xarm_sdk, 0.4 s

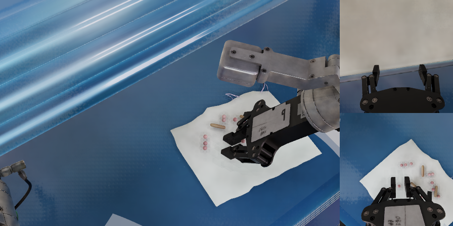R 394 -51 35, 46 42 -78, 69 -72 2, 15. L 569 235 119, 96 -13 -26, -13 -99 0, 70. Camera 172 210 563, 48 -34 -81, -57 -82 0
right.set_servo_cartesian([393.9, -51.3, 35.1, 178.9, -38.7, 44.4])
right.set_gripper_position(188)
left.set_servo_cartesian([568.9, 235.0, 119.0, -179.6, -74.9, -7.9])
left.set_gripper_position(850)

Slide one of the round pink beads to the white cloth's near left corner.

right.set_servo_cartesian([390.5, -53.3, 15.5, 179.0, -38.0, 44.4])
right.set_gripper_position(185)
